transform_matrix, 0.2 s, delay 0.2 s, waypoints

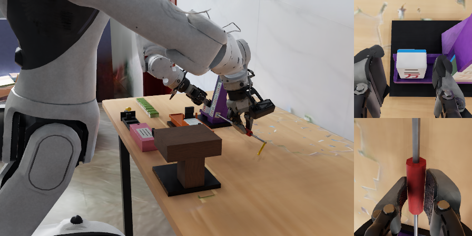R 499 -100 49, 25 -6 -97, -97 -3 -25, 18. L 488 177 73, 79 3 -61, 3 -100 0, 49. Camera -75 -1043 442, 33 89 -31, 94 -34 0
right matrix: 0.012 -0.969 0.248 0.499 -0.998 -0.029 -0.062 -0.100 0.068 -0.247 -0.967 0.049; gripper: 0.018
left matrix: 0.606 0.034 0.795 0.488 0.017 -0.999 0.029 0.177 0.795 -0.005 -0.606 0.073; gripper: 0.049

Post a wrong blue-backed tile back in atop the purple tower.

right matrix: 0.014 -0.968 0.249 0.499 -0.998 -0.030 -0.062 -0.100 0.068 -0.247 -0.967 0.048; gripper: 0.005
left matrix: 0.606 0.030 0.795 0.488 0.015 -1.000 0.027 0.176 0.795 -0.004 -0.606 0.072; gripper: 0.007
